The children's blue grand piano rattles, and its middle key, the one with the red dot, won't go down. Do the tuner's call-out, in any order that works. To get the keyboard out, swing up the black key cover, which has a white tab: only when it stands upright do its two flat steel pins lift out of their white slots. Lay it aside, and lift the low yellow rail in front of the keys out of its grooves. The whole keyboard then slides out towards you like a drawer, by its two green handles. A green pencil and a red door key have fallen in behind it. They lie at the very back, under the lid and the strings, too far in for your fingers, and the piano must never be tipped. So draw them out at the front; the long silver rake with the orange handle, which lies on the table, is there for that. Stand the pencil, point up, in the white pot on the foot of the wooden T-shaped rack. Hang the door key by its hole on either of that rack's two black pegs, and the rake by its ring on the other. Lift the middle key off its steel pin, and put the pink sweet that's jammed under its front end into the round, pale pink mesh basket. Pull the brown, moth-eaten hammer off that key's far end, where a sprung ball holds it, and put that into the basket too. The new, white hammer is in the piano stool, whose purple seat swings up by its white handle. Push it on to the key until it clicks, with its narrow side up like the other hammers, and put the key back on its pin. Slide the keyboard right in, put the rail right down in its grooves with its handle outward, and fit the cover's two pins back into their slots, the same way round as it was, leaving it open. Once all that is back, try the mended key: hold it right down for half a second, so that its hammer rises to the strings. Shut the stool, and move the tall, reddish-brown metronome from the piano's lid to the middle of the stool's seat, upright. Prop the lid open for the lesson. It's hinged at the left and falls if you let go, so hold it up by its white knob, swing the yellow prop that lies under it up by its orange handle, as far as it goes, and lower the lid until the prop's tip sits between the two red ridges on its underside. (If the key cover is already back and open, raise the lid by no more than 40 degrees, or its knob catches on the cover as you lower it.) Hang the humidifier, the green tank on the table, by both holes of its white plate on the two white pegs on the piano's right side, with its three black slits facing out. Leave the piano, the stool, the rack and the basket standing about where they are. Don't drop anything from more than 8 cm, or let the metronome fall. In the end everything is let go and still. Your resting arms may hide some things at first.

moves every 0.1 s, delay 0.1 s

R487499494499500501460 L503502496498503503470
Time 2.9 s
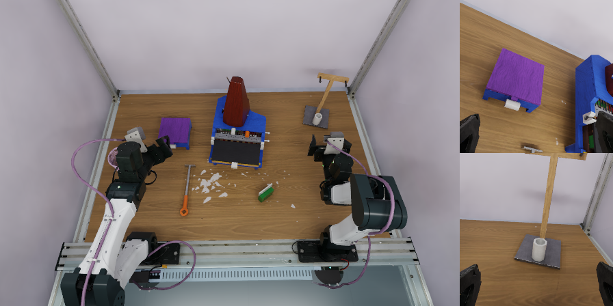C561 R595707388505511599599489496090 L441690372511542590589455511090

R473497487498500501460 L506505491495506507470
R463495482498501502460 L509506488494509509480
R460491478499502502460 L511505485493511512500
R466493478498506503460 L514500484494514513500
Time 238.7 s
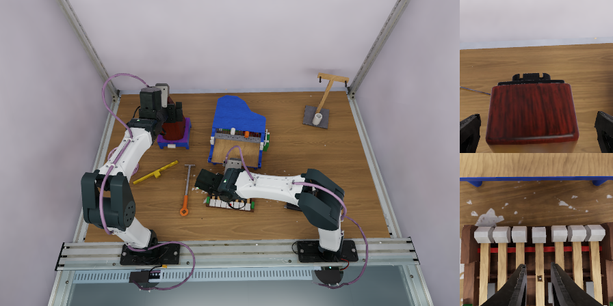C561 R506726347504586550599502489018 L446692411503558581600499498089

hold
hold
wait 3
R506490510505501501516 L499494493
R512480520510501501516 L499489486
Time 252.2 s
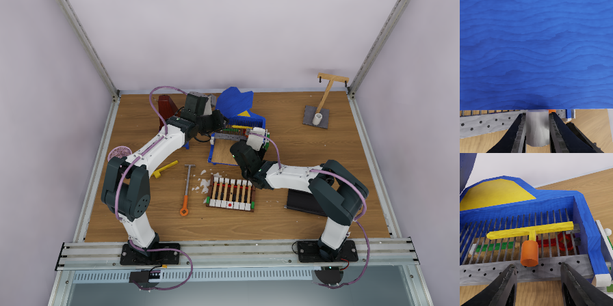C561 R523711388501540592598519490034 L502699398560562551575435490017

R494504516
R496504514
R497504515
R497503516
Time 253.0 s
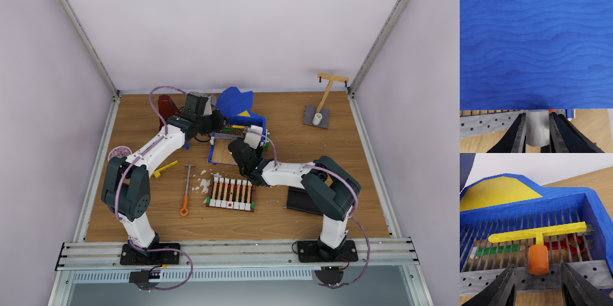C561 R521713391501540592597520490034 L501699398560562551575435490017

R498500511
R498500511
R498500510
R498501510
R499501509
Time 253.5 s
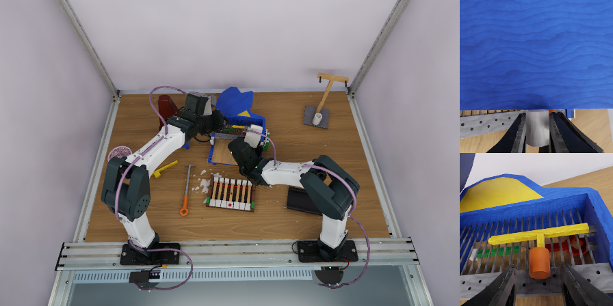C561 R521713392501539592597521490034 L501699398560562551575435490017

R500501505
hold
hold
hold
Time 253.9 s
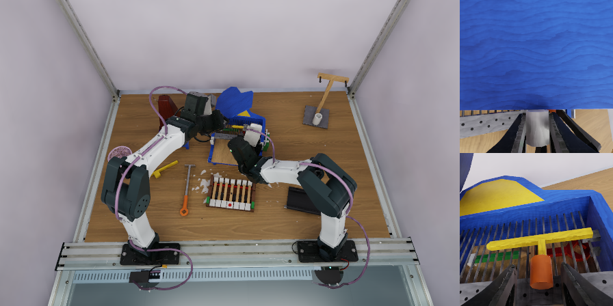C561 R520714394501539592597521490034 L501699398560562551575435490017

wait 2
R500500500499500500495
R500500500499500500495
R500500500499500500494
R501502499499500500494
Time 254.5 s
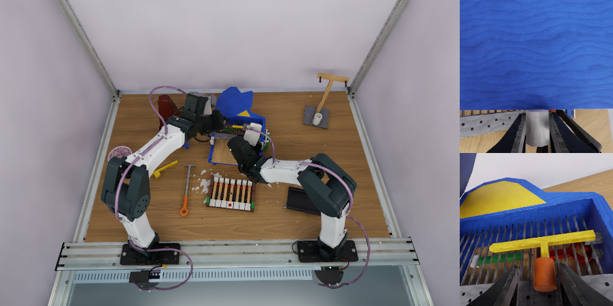C561 R520713394501538592597522490029 L501699398560562550575435490017

R501503498499500499494
R501502498499500499494
R501502499499500500494
R501501499500501500494
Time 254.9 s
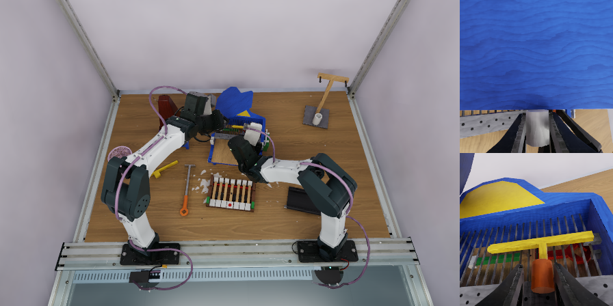C561 R521714395502539592597521489021 L501699398560562550575435490017

R500501499500500500494
R500500499500500500494
R499500499500500501494
R499500499501500501495
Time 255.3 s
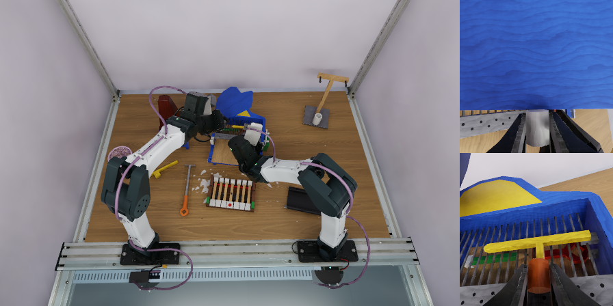C561 R521714395502539592597520489016 L501699398560562550575435490017

R499500499501500501495
R499500499500500501507
hold
hold
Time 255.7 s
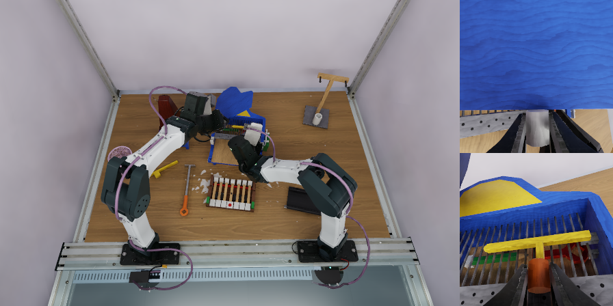C561 R521714395502539592597520489016 L501699398560562550575435490017

hold
R503492499
R507484498
R513479497
R519474496
R521477496
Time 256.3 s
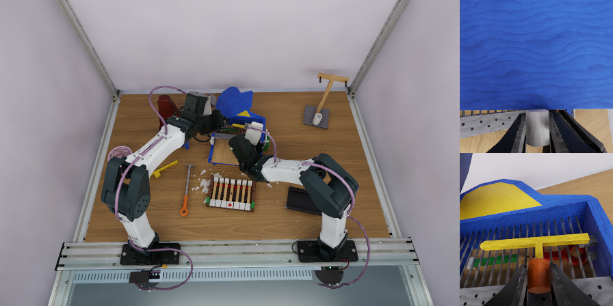C561 R522712394502539592597521489016 L501699398560562550575435490017

R519484496
R516490497
R515493497
R516493497500500497500
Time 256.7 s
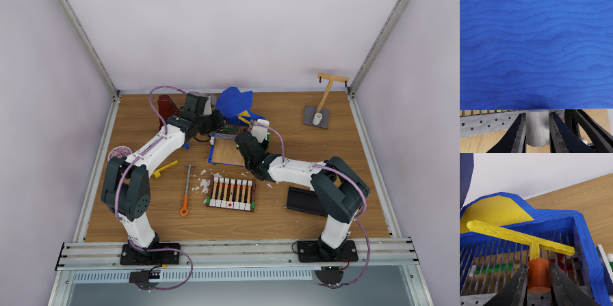C561 R525707394501539592596524489016 L501699398560562550575435490017

R516493497500500497500
R513495497499500496500
R511496498499500496500
R509497498499500496500
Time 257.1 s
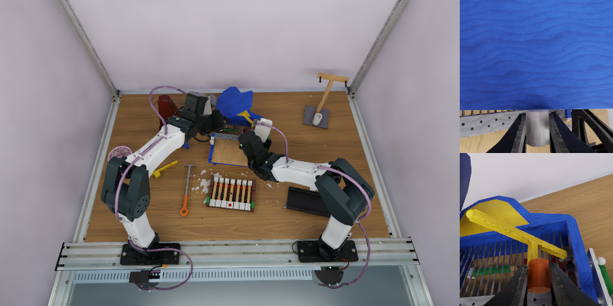C561 R527706394501539592596525489016 L501699398560562550575435490017

R509497498499500496500
R508497498499500496500
R508497498499500496500
R507498498499500496500
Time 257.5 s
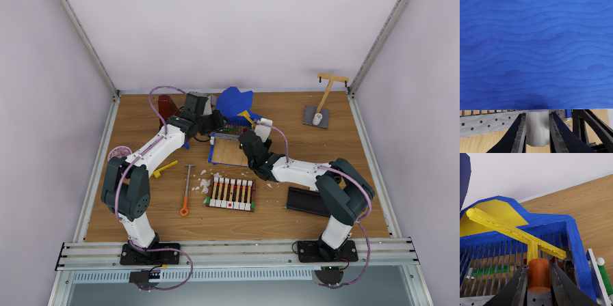C561 R528706394501539592596524489016 L501699398560562550575435490017

R505499498
R503500499
R502500499
hold
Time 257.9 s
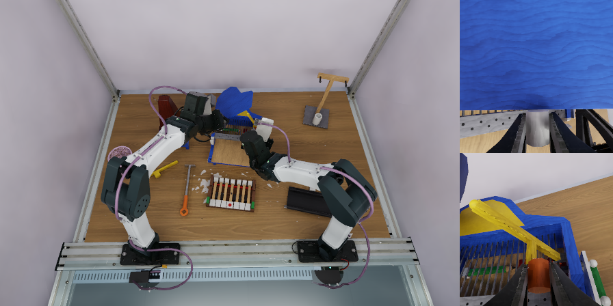C561 R529705393501539592597522489016 L501699398560562550575435490017

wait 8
L502503500
L504506500
L506507500
L507509499
L509511499
L511514499
L512515499
L511514500
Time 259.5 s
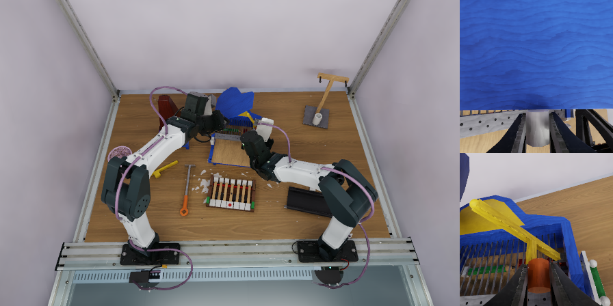C561 R529705393501540592597521490016 L502699398561562550575434490017

L509512500
L507511500
L506510500
L506510500
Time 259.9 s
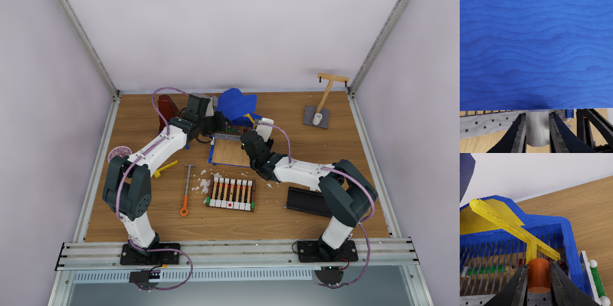C561 R529705393501540592597521490016 L503700398561562549575434490017

L506509500
L505508501
L502506501
L500502502
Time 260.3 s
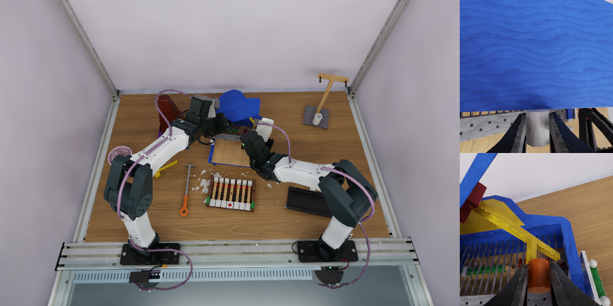C561 R529705393501540592597521490016 L505702397561562550575434490017

L499501502
L499501501
L498501501
L499501501
L499501501
L499501501
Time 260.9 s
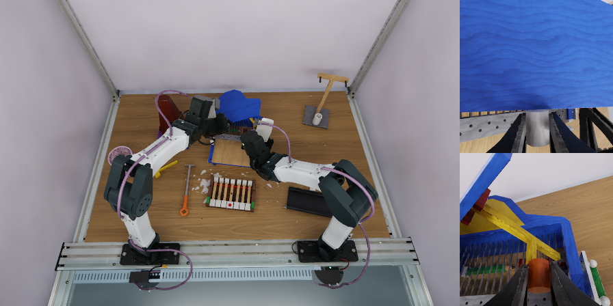C561 R529705393501540592597521490016 L505702397561562550575434490017

hold
L499501501500500501517
L499501501500500501517
L499500501501500501513
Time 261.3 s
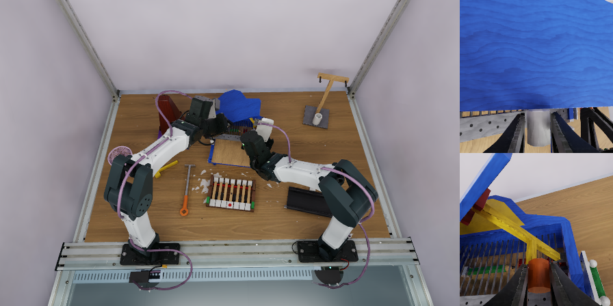C561 R529705393501540592597521490016 L505703397561562549575435491026

L498495505
L498494506
L498494505
R500500501501500500517 L498494505
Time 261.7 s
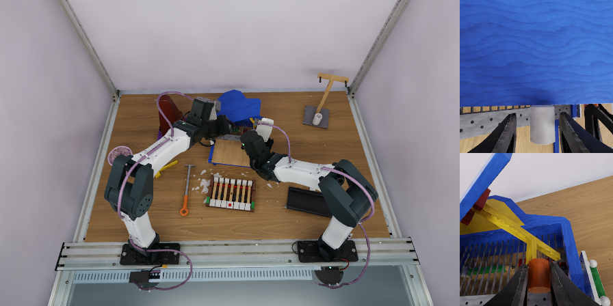C561 R529705393501540592597521490016 L505704396560563549576436491033

R500500501501500500517 L499494504
R499500501500499501513 L500494503
R493501501499496503500 L500494503
R492501501499496503500 L500494503
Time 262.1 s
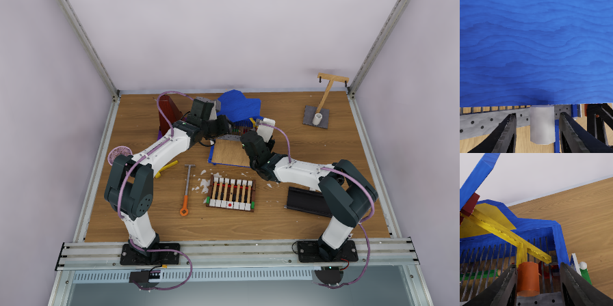C561 R531705393506538592597519486032 L505704396560563549576436490033

R491501500499496503500 L500494503
R492501500499496502500 L500494503
R492501501499496502500 L500494503
R493501501499496502500 L500495503
R494500501500497502500 L501496502
R496500501 L501497501
R497499501 L501498501
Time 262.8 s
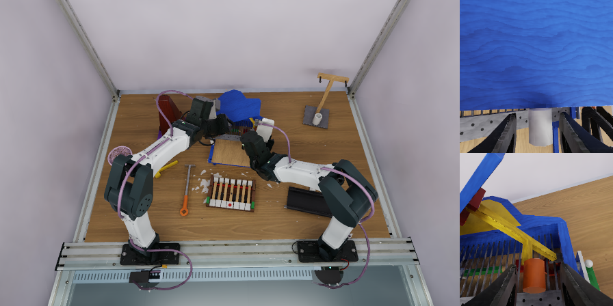C561 R530706393503539592597520489032 L505703397560563550576436490033

R499499501 L501498500
hold
hold
hold
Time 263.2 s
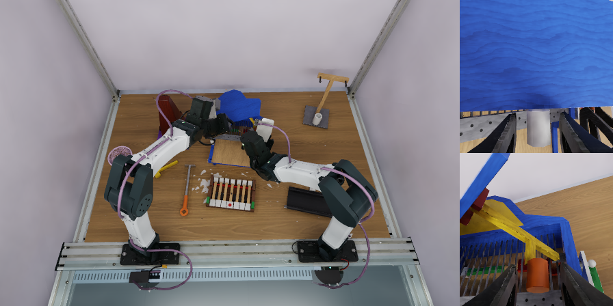C561 R529705393501539592597521489032 L505703397560563550576436490033

hold
hold
hold
hold
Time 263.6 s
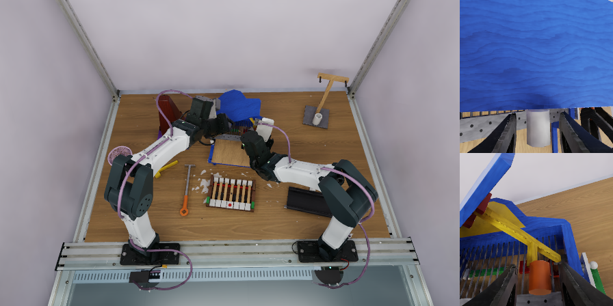C561 R529705393501538592597522490032 L505703397560562550576435490033

R500497488 L493493494
R499493477 L486486487
R500488467 L478479481
R499480461 L473474475
R501481471 L472492464498501504500
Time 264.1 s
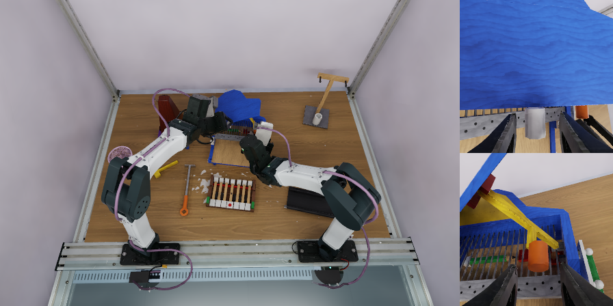C561 R528705388500540592598520492032 L502698397560560553575435489033

R505489483500504501500 L473515457496500509500
R507499493499504499500 L474536451493500513500
R507503495498504499500 L479536461493499513500
R505501496499503499500 L478533463496499513500
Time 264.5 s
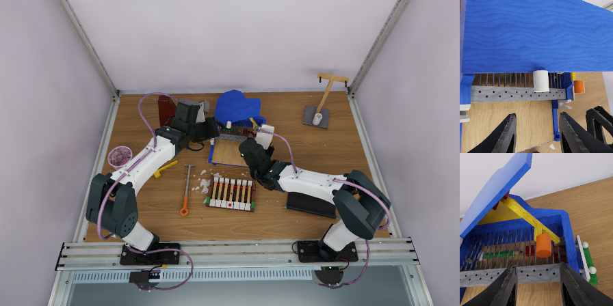C561 R528700383499538592597522492032 L495696388558562553577438489033

R505501496499503499500 L479530462498499514500
R504500497 L476534455498498515500
R502498498 L480527464498498513500
R500497498 L479527465498498514500
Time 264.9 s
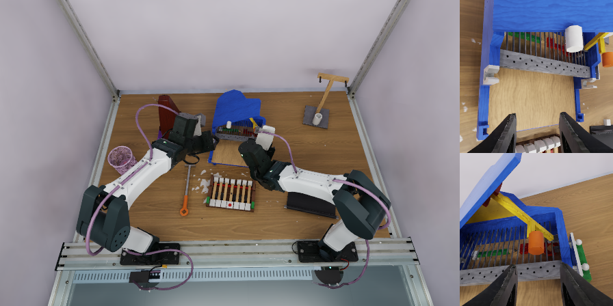C561 R529702383502540592597520489032 L490703378551568553583445490033

R499496499 L476531465498498515500
R499496500 L472538457497498517500
R499496501 L476533462497498514500
R499497501 L475531464498497515500
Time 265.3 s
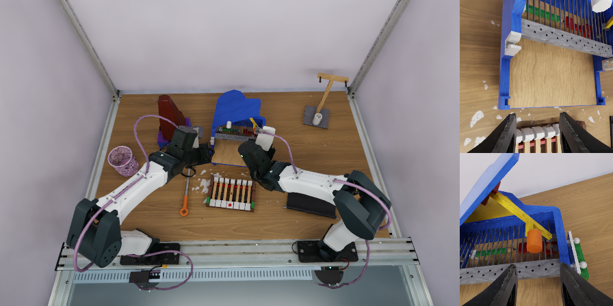C561 R530701382502540592597520489032 L485708369544572554588454490033

R499498501 L474532464498497515500
R499498501 L471538458497497517500
R499498501 L474532464497497515500
R499498501 L472532464497497516500
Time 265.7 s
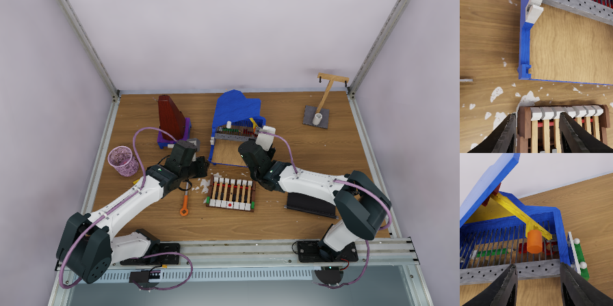C561 R530701382502540592597520489033 L481714360536575556592462490033

R499498501 L471534464497496517500
R499498501 L467540457497496518500
R499498501 L470535464496496516500
R499498501 L468534465497494516500
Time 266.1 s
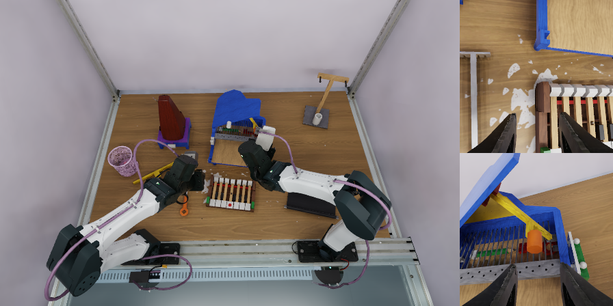C561 R530701382502540592597520489033 L477719351529577557595472489033

R499498501 L466534465497493517500
R499499501 L465538460497494518500
R499498501 L466534464497494517500
R499498501 L466530471497493516500
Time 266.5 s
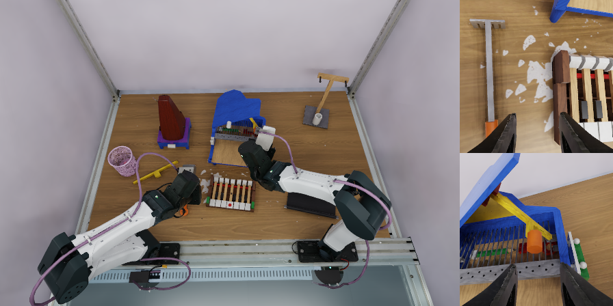C561 R530701382502540592597520489033 L473724343523579557597480489033

L468527476497493515500
L468527477497493514500
L470525479498494514500
L471522481498494513500
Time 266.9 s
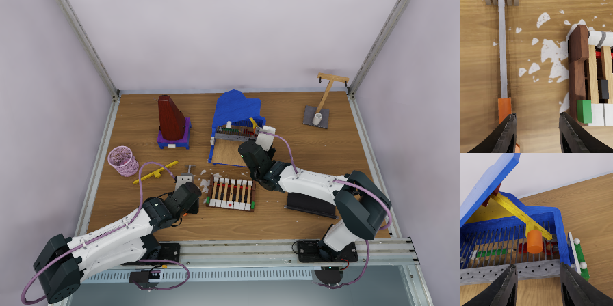C561 R529701382502539592597520489033 L469729336516580557599487491033

L473520484498494512500
L473520485498494512500
L473519485498495512500
L474519485499496512500
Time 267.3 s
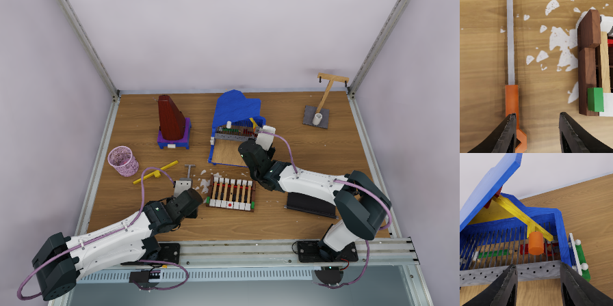C561 R529701382502539592597521489033 L467731333512581557599491493033

L474518487499496511500
L475516490499496511500
L476515492499496510500
L478513493499496510500
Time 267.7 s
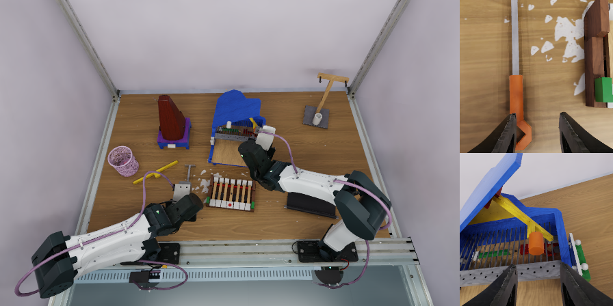C561 R529701382502539592597521489033 L466732331510581557599492494033

L479513493499497510500
L479513493499497510500
L479513494499497510500
L481512494499498509500
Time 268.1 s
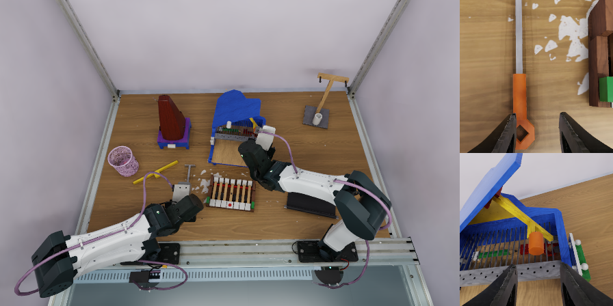C561 R529701382502539592597521489033 L465733330508581558600494495033

L486508496499498506500
L493503498499499503500
L498500500
hold
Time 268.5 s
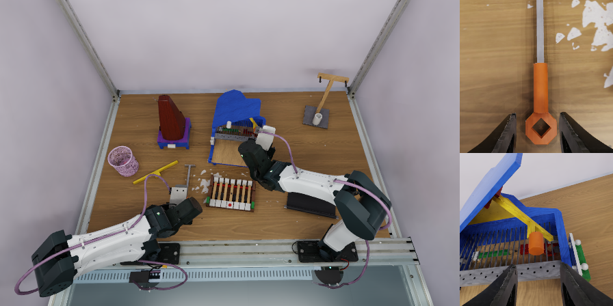C561 R529701382502539592597521489033 L460736329501582557600501497033

L502499501
L502499501
L502499501
L502499501
L502499501
L502499500
L502499500
L502499500
L503505506
L504509511
L505510511
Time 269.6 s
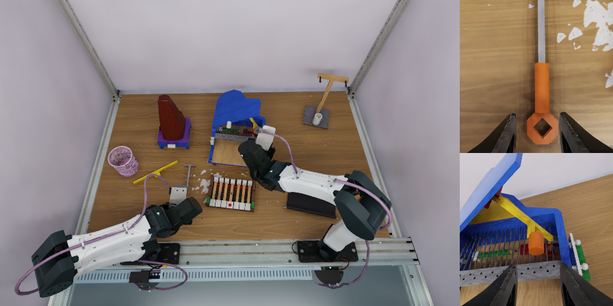C561 R529701382502539592597521489033 L460736329501582557600501497033

L505514509
L507513507500504499500
L507512507500503498500
L507508506500503498500
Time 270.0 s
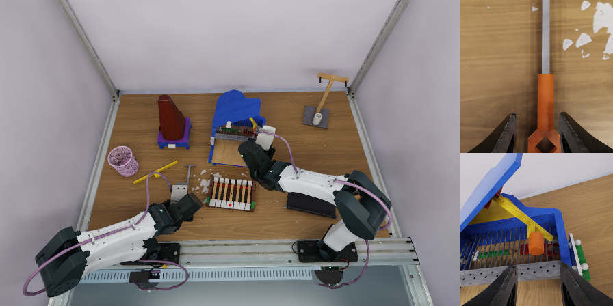C561 R529701382502539592597521489033 L460739332499583556600503498033

L507508506500503497500
L505509505500503497500
L504511505499502498500
L505511504
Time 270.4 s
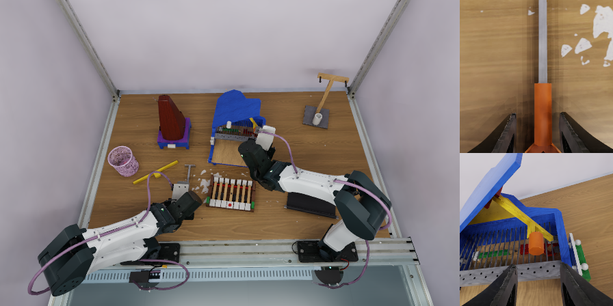C561 R529701382502539592597521489033 L460741334500582557600502498033

L506508503499502498500
L505505502500502497500
L504503501500502497500
L503503500
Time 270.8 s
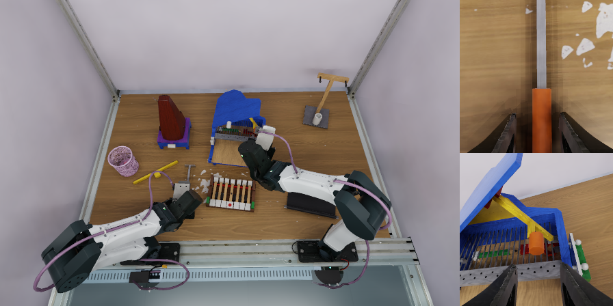C561 R529701382502539592597521489033 L461743335500582557600502497033

L503502499
L503502498
L502502498
L502501499
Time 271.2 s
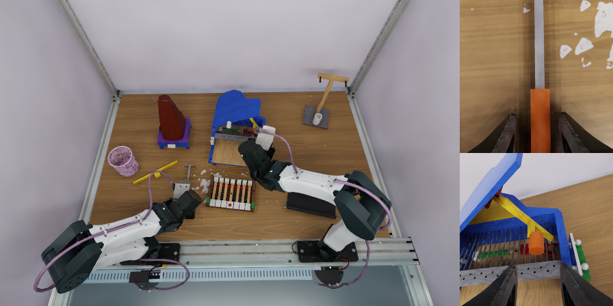C561 R529701382502539592597521489033 L461743335501583556600501496033

hold
hold
hold
hold
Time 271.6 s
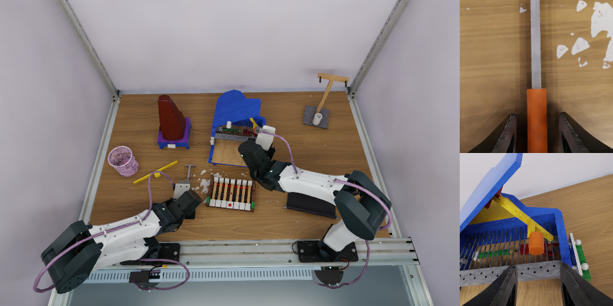C561 R529701382502539592597521489033 L462743335502583556600500496033

L499501500500500501467
L499501500500500501467
L499501499500500501482
L498501499500500501487
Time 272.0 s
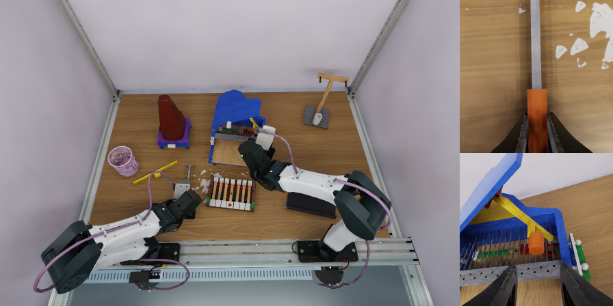C561 R529701382502539592597521489033 L462743335503582557600500496013

L499501499500500501487
L498501499500500501487
hold
L498501500
L498501500
L498501499
hold
hold
L498501500
L498501500
L498501500
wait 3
R502502498500492499540 L499486499
R505504497500484497540 L499471499
R506506495500479496534 L496457499
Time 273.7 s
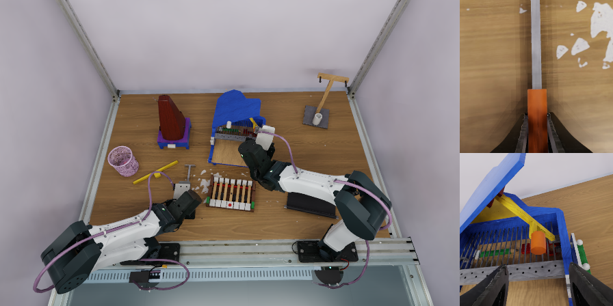C561 R529701382499539592598521492059 L461743335502583556600501496013

R507507494500477495509 L497444502500500499490
R499506495500479495506 L499446504
R496508494500478495500 L500448501500502499490
R495509493499478495500 L503450498498503500490
